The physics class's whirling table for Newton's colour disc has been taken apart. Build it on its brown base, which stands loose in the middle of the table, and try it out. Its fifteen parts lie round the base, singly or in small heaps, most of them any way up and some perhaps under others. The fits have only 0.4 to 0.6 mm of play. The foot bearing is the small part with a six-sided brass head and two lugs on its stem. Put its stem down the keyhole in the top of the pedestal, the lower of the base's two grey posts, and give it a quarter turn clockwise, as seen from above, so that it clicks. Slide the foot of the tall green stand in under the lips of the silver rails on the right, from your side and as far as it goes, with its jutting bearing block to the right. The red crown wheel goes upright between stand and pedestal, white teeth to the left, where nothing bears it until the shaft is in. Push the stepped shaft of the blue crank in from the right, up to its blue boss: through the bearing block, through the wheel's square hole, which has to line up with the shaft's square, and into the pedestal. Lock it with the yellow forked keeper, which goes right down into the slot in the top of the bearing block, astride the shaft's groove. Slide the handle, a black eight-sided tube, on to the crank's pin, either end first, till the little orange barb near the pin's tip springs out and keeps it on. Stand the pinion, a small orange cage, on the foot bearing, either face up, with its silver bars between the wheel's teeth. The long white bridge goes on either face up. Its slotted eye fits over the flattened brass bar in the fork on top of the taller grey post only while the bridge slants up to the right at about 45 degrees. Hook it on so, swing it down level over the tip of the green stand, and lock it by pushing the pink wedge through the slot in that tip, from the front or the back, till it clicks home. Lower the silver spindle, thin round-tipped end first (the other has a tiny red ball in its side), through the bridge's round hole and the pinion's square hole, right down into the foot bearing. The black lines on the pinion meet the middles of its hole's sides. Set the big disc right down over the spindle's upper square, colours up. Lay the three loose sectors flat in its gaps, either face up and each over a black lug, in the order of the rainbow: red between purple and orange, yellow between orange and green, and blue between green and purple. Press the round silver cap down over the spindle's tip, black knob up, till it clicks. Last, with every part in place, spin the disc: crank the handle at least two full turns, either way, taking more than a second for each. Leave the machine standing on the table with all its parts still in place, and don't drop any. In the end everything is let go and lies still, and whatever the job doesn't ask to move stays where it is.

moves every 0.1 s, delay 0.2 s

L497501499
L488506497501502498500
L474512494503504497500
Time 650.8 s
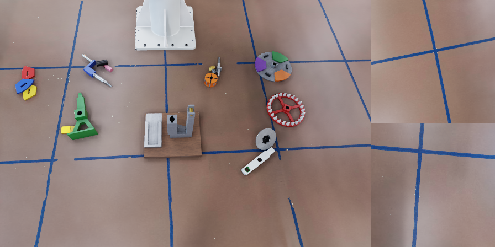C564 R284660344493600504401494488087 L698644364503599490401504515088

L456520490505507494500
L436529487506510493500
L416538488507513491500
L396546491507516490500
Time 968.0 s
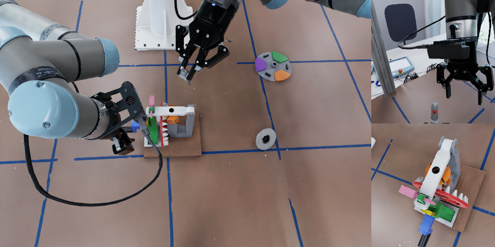C564 R467644317515592536543526413086 L503612332455557431417503556023

L498503499
L493508496497500502490
L485516493493500504490
L479526492488500507490
L475534493485500510490
L476540496483499512490
L482544500482497514490
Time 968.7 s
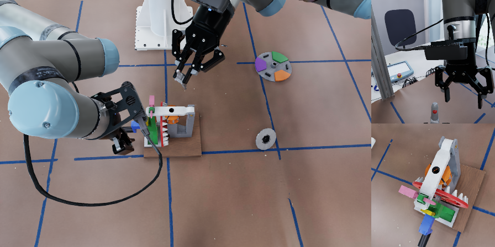C564 R467644317515592536543526413086 L499615330453551428417503556023

L488544505484496514490
L495540508486496513490
L500533509490497510490
L502523507494498507490
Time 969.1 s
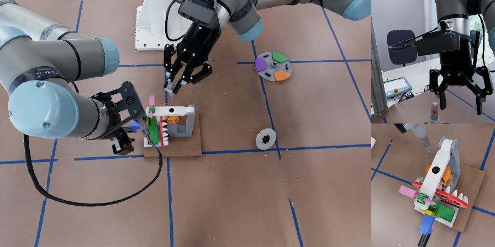C564 R467644317515592536543526413086 L494626331449532420416502554023

L502515505496498504490
L502509503
L501506501
L501504501
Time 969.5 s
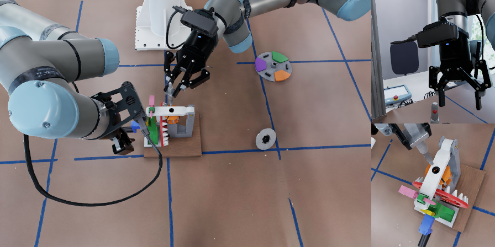C564 R467644317515592536543526413086 L494630332449526418415500552023

L500503500
L500502500
hold
hold
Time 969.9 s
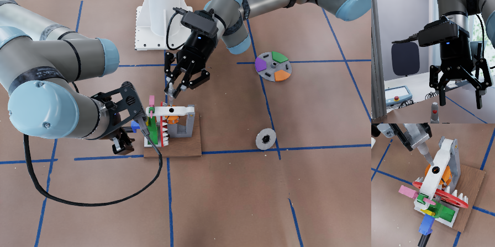C564 R467644317515592536543526413086 L495630332450526417415500552023

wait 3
L500499500500501499490
L500499500500502499490
L500502500
L501504500
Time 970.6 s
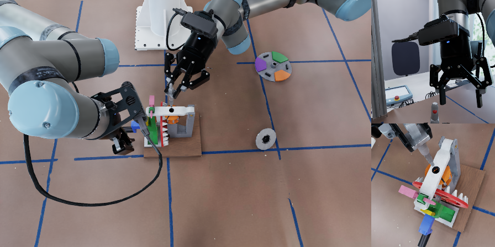C564 R467644317515592536543526413086 L494631332449526418415501553023

L501507500
L501510499
L501512499
L501513500
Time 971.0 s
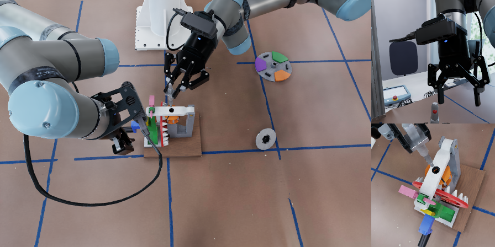C564 R467644317515592536543526413086 L494632332449526418416501554023

L501514500
L500514501
L500513500
L500513500
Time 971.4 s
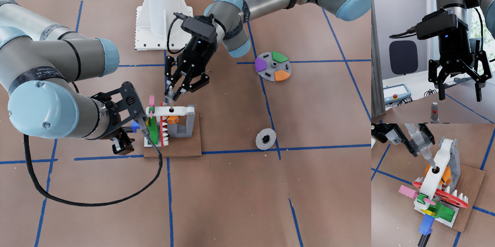C564 R467644317515592536543526413086 L495635332449526418416501554023

L500511500
L500509500
L500507501
L500506501
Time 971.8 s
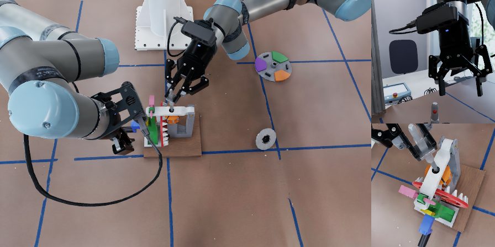C564 R467644317515592536543526413086 L495637332449526418416501554023

L500505501
L500505501
L500505500
L500505500
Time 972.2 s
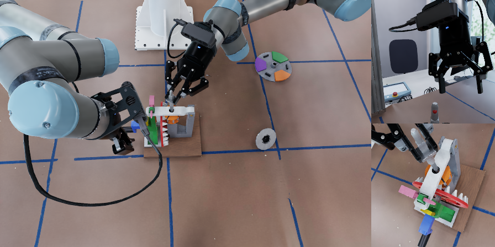C564 R467644317515592536543526413086 L495638332449526418416501554023

L500506500
L500507500
L500508501
L500508501
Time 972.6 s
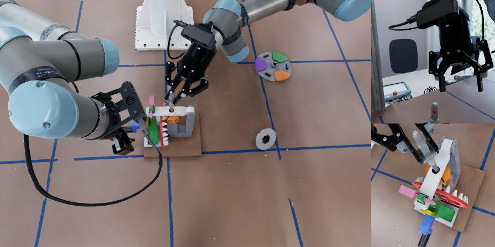C564 R467644317515592536543526413086 L495640332449526418416501554023

L500507501
L500507501
L500506500
L500505500
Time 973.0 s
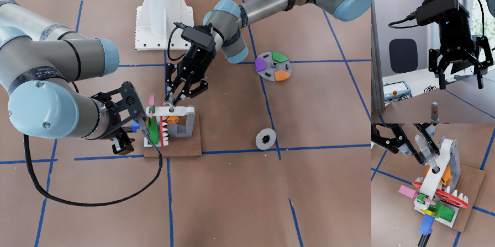C564 R467644317515592536543526413086 L495641332449526418416501554023

L500505500
L500505500
L500505501
L500505501
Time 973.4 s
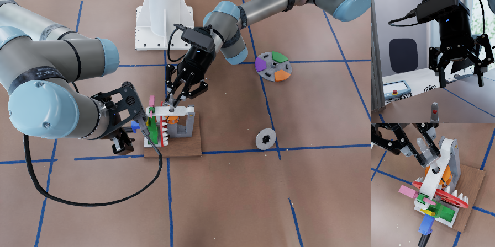C564 R467644317515592536543526413086 L495642332449526418416501554023

L500506501
L500507501
L500508500
L500508500
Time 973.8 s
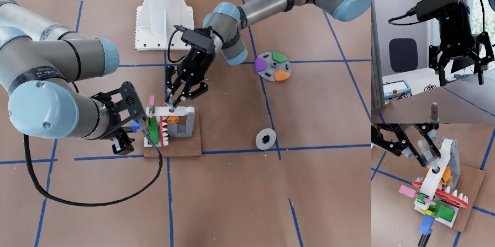C564 R467644317515592536543526413086 L495644332449526418416501554023

L500507500
L500506500
L500505501
L500505501
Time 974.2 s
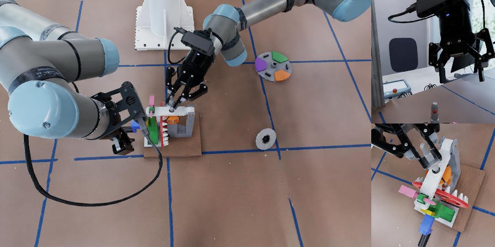C564 R467644317515592536543526413086 L495645332449526418416501554023

L500505501
L500505501
L500505500
L500505500
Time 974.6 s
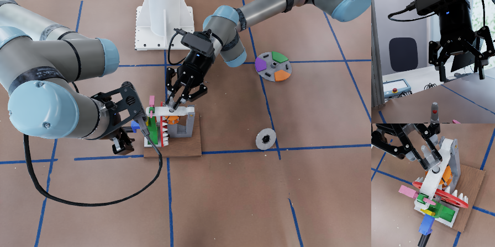C564 R467644317515592536543526413086 L495646332449526418416501554023

L500505500
L500505501
L500505501
L500506501
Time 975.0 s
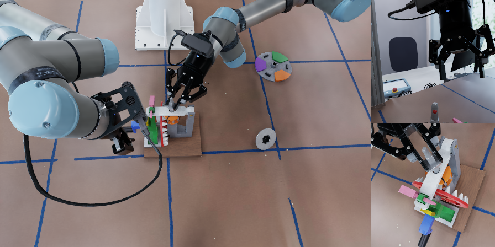C564 R467644317515592536543526413086 L495647332448526418416501554023

L500506500
L500505500
L500505500
L501505501
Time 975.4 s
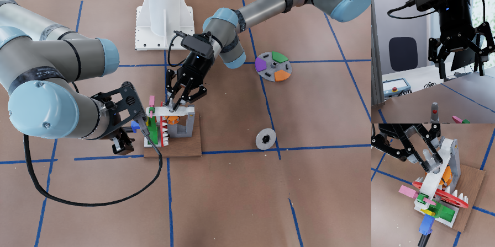C564 R467644317515592536543526413086 L495648332448526418416501554023

L501504501
L501503501
L501503501
L501503501
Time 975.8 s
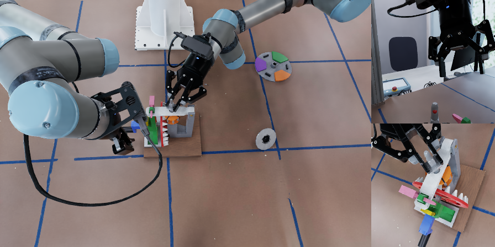C564 R467644317515592536543526413086 L495649332448526418416501554023

L500502501
L500502500
hold
hold
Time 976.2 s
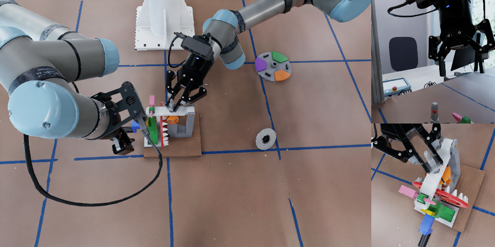C564 R467644317515592536543526413086 L495649332449526418416501553023

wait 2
L500500500500500500514
L500500500500500500510
L500500500500500500510
L500500500500500500510
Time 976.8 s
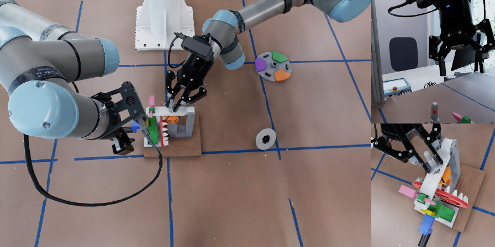C564 R467644317515592536543526413086 L495649332449526418415501553025

L500500500500500500505
hold
hold
hold
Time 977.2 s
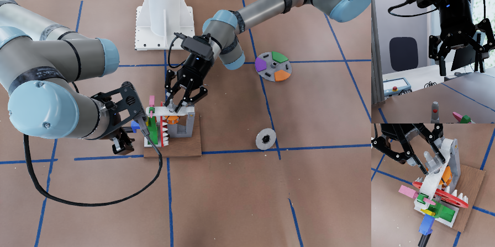C564 R467644317515592536543526413086 L495649332449526418415501553032

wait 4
L505488507
L510475515
L510456515500500500540
L508441512500500500540
L505450508500500500540
L503463504500500500540
L503478501500500500540
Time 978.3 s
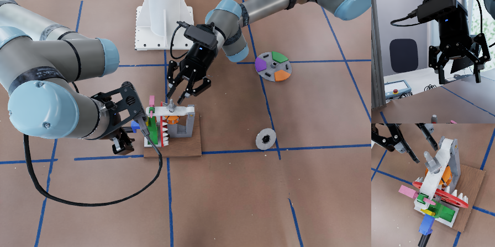C564 R467644317515592536543526413086 L497639336449526418416501553046

L502488500500500500528
L501495499500500500515
L501500499500500500515
L500503499
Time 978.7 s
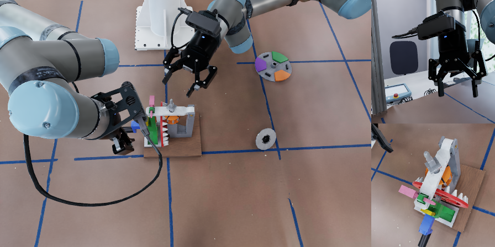C564 R467644317515592536543526413086 L497633336448526418416501554086

L500504499
L500504500
L500504500
L499503500
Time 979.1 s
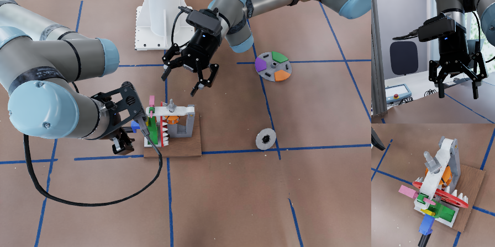C564 R467644317515592536543526413086 L497633336449526418416501553088

hold
hold
hold
hold
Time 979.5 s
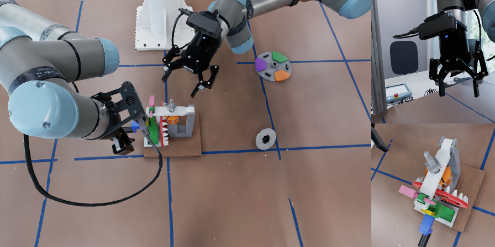C564 R467644317515592536543526413086 L497634336449526418415501553088

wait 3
L504504502502500499500
L515520509507501498500
L533543519515501497500
L556569533525501495500
L582592550535499493500
L572577543530498493500
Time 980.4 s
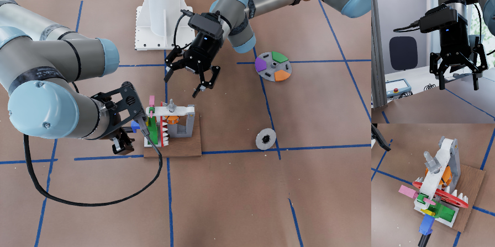C564 R467644317515592536543526413086 L504643340448536422416497554088

L594586557537495492500
L573562544528495493500
L598571561536490491500
L577552548528492493500
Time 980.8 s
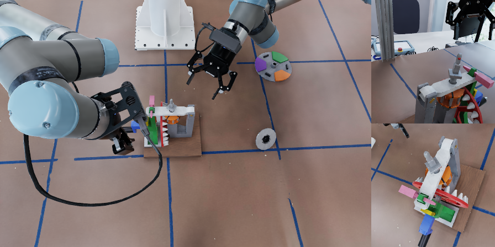C564 R467644317515592536543526413086 L520661351452557433415488551088

L605560568536486490500
L582544554528488492500
L609547575536482489500
L585533559528485492500
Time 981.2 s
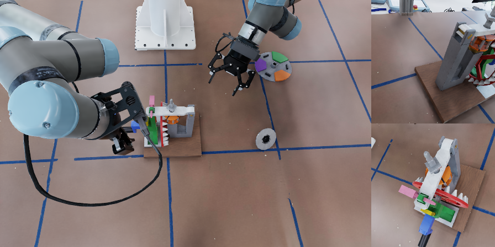C564 R467644317515592536543526413086 L541675365461576447410482540088

L609532579534479488500
L584521561526483491500
L602517578531477488500
L611509588533473485500
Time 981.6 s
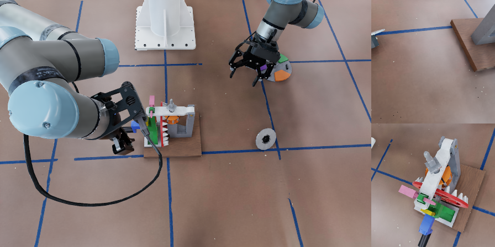C564 R467644317515592536543526413086 L564684382474590465404481521088

L590504572527477488500
L590497575526475486500
L579492567523477487500
L564491556518481489500
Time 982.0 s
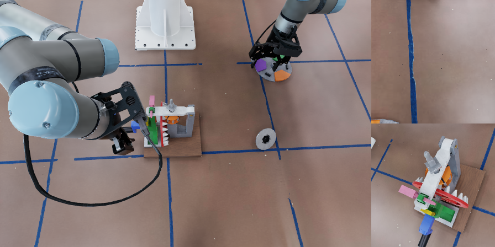C564 R467644317515592536543526413086 L587686401489598485401489499088

L545492539513486492500
L528495524508491495500
L515497513504495498500
L508498506502497499500
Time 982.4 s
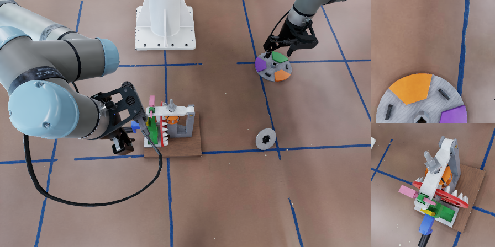C564 R467644317515592536543526413086 L601684413499600498401498483088

L505499503
L503499501
L502500500
hold
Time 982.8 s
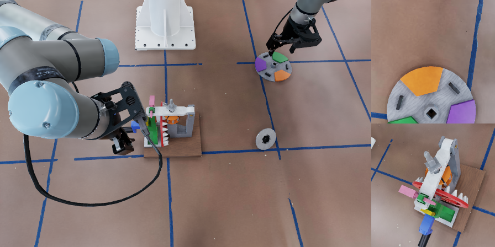C564 R467644317515592536543526413086 L603684415500600500402500481088

hold
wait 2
L500518499
L500549500
L500564500500501500500
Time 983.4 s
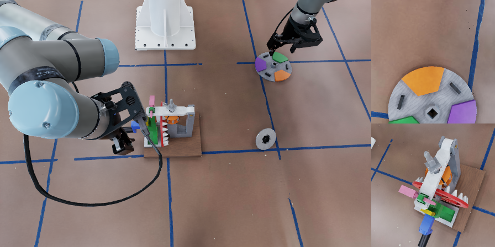C564 R467644317515592536543526413086 L603684415500600500402500480088

L499556501
L499540501
L498523501
L498512501
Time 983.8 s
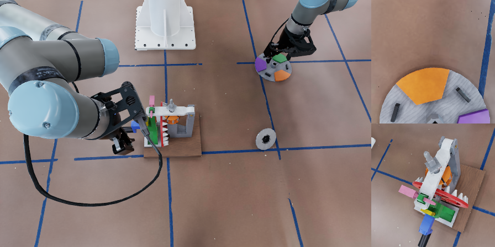C564 R467644317515592536543526413086 L604697415500600500402500481088

L498505501
hold
L499497500
L500495500
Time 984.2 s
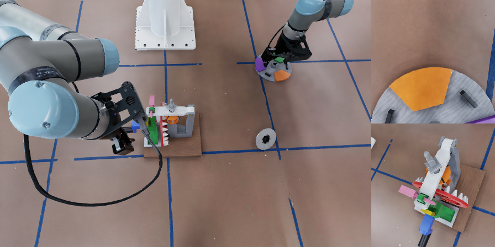C564 R467644317515592536543526413086 L603701415500600500402500481088

L500495500
L500496500
L502497500
L502499500
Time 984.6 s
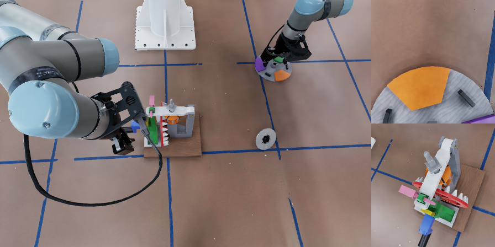C564 R467644317515592536543526413086 L603701415499600500402499481088

hold
hold
hold
hold
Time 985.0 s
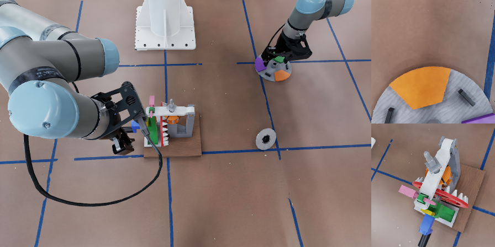C564 R467644317515592536543526413086 L603700415500600500402500481088

hold
L500501500500500500460
L499500499500500500460
L499500499500500500460
hold
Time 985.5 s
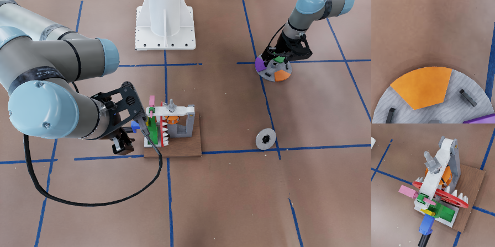C564 R467644317515592536543526413086 L604700415500600500402500481088

L499500500500500500460
L500500500500500500460
L501500500500500500460
L500500500500500500460
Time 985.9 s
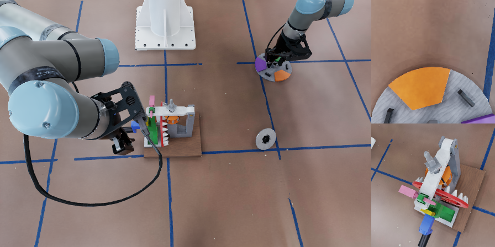C564 R467644317515592536543526413086 L603700415500600500402500481048

L500500500500500500464
L500500500500500500476
L500500500500500500476
L500500500500500500476
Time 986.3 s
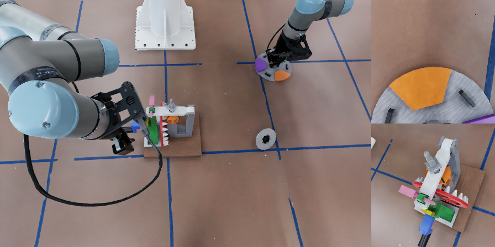C564 R467644317515592536543526413086 L603700415500600500402500481025

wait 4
L500497500
L500494500
L500487500
L500480500
L501470500
L501462500
L501468500
